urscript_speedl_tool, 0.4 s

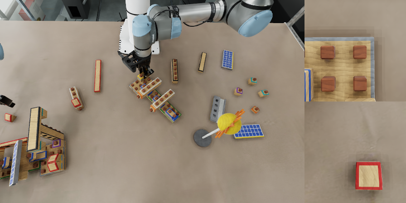R -644 626 274, 1 100 0, -96 1 27, 50. L -17 651 479, 0 100 0, -68 0 74, 32. Camera 697, 5 90 43, 100 -5 0

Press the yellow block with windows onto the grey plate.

speedl(in_tool([0.000, 0.000, 0.000, 0.00, 0.00, 0.00]), a=5) # right
rq_move(110) # right
speedl(in_tool([-0.001, 0.002, -0.004, 0.00, 0.00, 0.00]), a=5) # left
rq_move(132) # left
